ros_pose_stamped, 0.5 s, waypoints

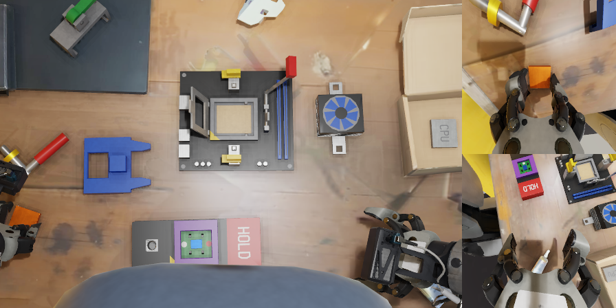R 221 -197 103, 13 74 -66, 98 -18 0, 100. L 225 339 17, 30 -7 -95, -25 -97 0, 42. Camera 197 -6 1036, 16 1 -99, 6 -100 0
right_pose: {position: {x: 0.2215, y: -0.1974, z: 0.1028}, orientation: {x: -0.700, y: -0.586, z: -0.315, w: 0.262}}
right_gripper: {position: 0.0996}
left_pose: {position: {x: 0.2250, y: 0.3390, z: 0.0166}, orientation: {x: 0.980, y: -0.123, z: 0.156, w: 0.019}}
left_gripper: {position: 0.0422}

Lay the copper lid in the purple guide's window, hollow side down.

right_pose: {position: {x: 0.2213, y: -0.1977, z: 0.1025}, orientation: {x: -0.700, y: -0.586, z: -0.314, w: 0.262}}
right_gripper: {position: 0.0999}
left_pose: {position: {x: 0.2212, y: 0.2599, z: 0.0551}, orientation: {x: 0.942, y: -0.296, z: 0.152, w: 0.047}}
left_gripper: {position: 0.0320}
